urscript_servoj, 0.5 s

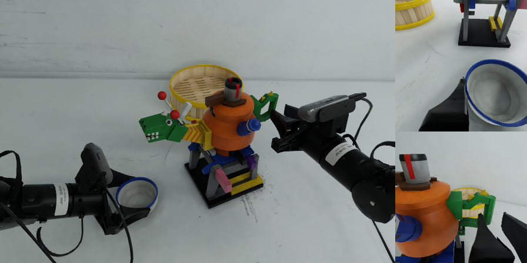R joints 11 104 -40 -15 -56 8, 445 -151 173, 90 43 -9, 43 -90 0, 29. L joints 2 111 -38 75 -53 -24, 343 136 42, 42 -75 -51, -87 -49 0, 81. Camera 14 19 515, 74 -1 -67, 0 -100 1
servoj([0.1927, 1.8107, -0.6958, -0.2704, -0.9749, 0.1395]) # right
rq_move(181) # right
servoj([0.0280, 1.9305, -0.6545, 1.3084, -0.9163, -0.4263]) # left
rq_move(48) # left

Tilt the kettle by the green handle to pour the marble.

servoj([0.2119, 1.8562, -0.7788, -0.2396, -0.9284, 0.1250]) # right
rq_move(178) # right
rq_move(76) # left
